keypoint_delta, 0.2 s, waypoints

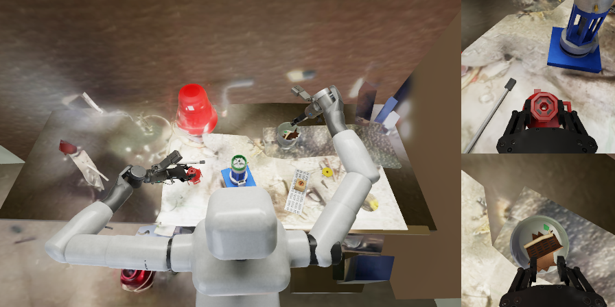R 312 954 755, -20 93 31, 85 0 53, 29. L -191 1026 524, 73 57 38, 46 0 -89, 36. Camera 1135, -1 86 52, 100 1 0

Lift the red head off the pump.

R500500500497501497504500502 L501510499481500534514500470
